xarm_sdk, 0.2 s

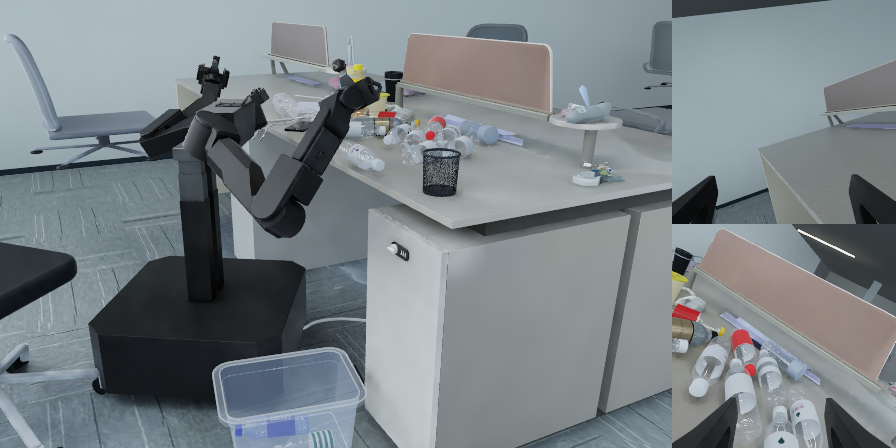R 442 -140 959, 46 88 10, 77 -45 46, 50. L -232 640 931, -17 90 40, 93 28 -24, 75. Camera 528 -1825 1189, -10 93 -34, 99 11 0
right.set_servo_cartesian([441.6, -140.2, 959.3, 77.4, -62.2, 163.5])
right.set_gripper_position(422)
left.set_servo_cartesian([-232.5, 640.4, 931.2, -31.2, -62.3, -45.2])
left.set_gripper_position(636)

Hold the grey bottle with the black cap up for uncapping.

right.set_servo_cartesian([445.1, -134.0, 961.7, 78.5, -62.5, 162.9])
right.set_gripper_position(423)
left.set_servo_cartesian([-232.4, 642.4, 939.3, -27.9, -62.2, -48.4])
left.set_gripper_position(643)
